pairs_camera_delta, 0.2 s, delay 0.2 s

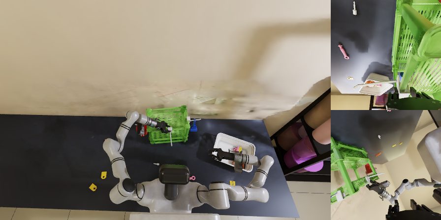R 288 270 1089, -98 -15 15, -21 54 -81, 35. L 21 137 1257, 71 33 62, -9 -84 54, 35. Camera 1422, -1 -54 -84

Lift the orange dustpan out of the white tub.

R: position x=+0 y=+0 z=+0 grip=+1 | L: position x=-30 y=-14 z=-27 rotation rx=-0.2 ry=+0.5 rz=+0.0 grip=+5
